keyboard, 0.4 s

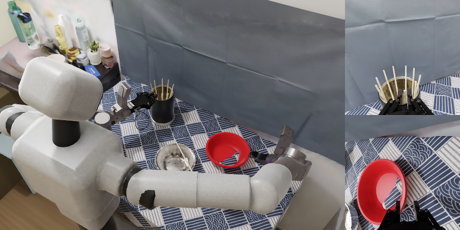R 330 1070 762, -25 75 61, 82 50 -29, 26. L -78 966 1021, 78 0 62, 62 7 -78, 9. Camera 1154, 0 73 68, 100 0 0

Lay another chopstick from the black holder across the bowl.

L> r11 x9
